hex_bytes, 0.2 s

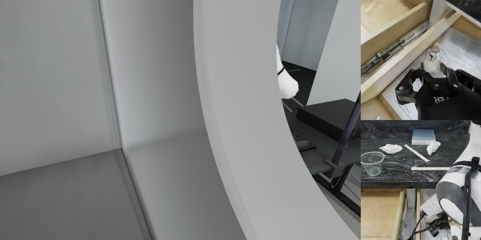R 65 820 934, -29 81 -52, -92 -7 39, 58. Camera 685, 0 49 87, 100 0 0

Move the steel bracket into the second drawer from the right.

8178037CD800800800CCF
